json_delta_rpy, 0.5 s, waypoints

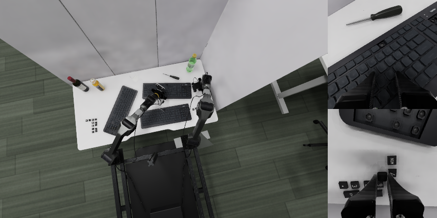R 409 -488 34, -3 -1 -100, 100 5 -3, 15. L 456 -167 25, 46 -48 -75, -72 -70 0, 32. Camera 49 -102 1230, 20 -4 -98, -19 -98 0

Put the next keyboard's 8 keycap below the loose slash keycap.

{"right": {"position": {"x": -5.5, "y": -3.9, "z": -5.2}, "rotation": {"roll": 0.0, "pitch": 0.3, "yaw": -0.3}, "grip": 0.11}, "left": {"position": {"x": -1.2, "y": 3.3, "z": -6.9}, "rotation": {"roll": 1.5, "pitch": 1.2, "yaw": -0.1}, "grip": 0.32}}
